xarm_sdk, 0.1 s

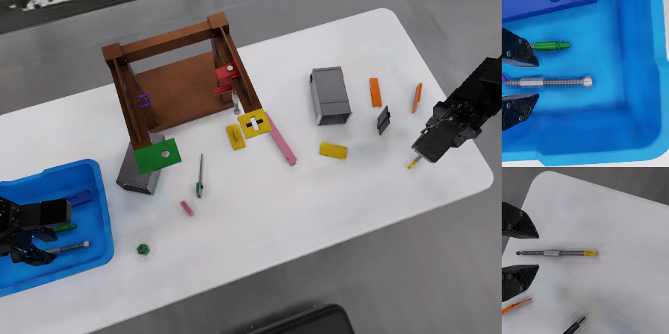R 418 -501 94, 5 -26 -96, 91 42 -6, 33. L 469 397 32, -8 1 -100, -99 13 8, 33. Camera 227 17 817, 33 -11 -94, -32 -95 0
right.set_servo_cartesian([418.2, -501.1, 94.4, -176.3, 14.8, 115.8])
right.set_gripper_position(267)
left.set_servo_cartesian([469.4, 397.3, 32.0, 175.5, 0.0, -97.7])
left.set_gripper_position(268)

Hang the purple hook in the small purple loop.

right.set_servo_cartesian([418.1, -501.0, 94.3, -176.2, 14.8, 115.9])
right.set_gripper_position(269)
left.set_servo_cartesian([467.8, 398.6, 24.3, 175.5, 0.2, -97.7])
left.set_gripper_position(272)
